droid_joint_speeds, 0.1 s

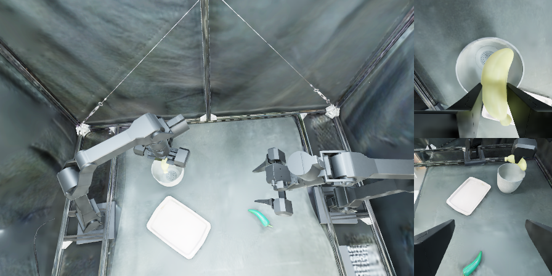R joints -1 70 73 -44 -1 1, 26 -120 291, 5 75 -66, 100 -8 -2, 86. L joints 26 107 102 -86 0 -39, 173 175 179, -1 1 -100, -35 -94 -1, 23. Camera -160 30 1011, 44 -1 -90, -7 -100 -2

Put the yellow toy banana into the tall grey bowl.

[0.00, 0.00, 0.00, 0.00, 0.00, 0.00, 0.00, 0.00, -0.08, -0.37, 0.28, 0.00, 0.00, 1.00]
